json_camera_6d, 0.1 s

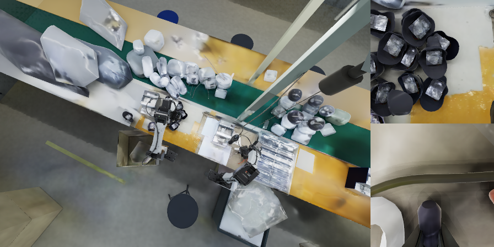R 489 251 1317, -7 17 98, 28 95 -14, 13. L -94 -81 1103, 20 -16 97, 91 41 -12, 98. Camera 1343, 2 -27 -96
{"right": {"position": [0.489, 0.251, 1.317], "rotation": [0.957, -0.267, 0.113, 0.281, 0.949, -0.142], "gripper": 0.013}, "left": {"position": [-0.094, -0.081, 1.103], "rotation": [0.374, -0.900, -0.226, 0.906, 0.406, -0.119], "gripper": 0.098}}

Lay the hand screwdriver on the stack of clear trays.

{"right": {"position": [0.492, 0.242, 1.306], "rotation": [0.956, -0.281, 0.089, 0.290, 0.948, -0.129], "gripper": 0.000}, "left": {"position": [-0.094, -0.081, 1.102], "rotation": [0.374, -0.900, -0.226, 0.906, 0.406, -0.119], "gripper": 0.098}}
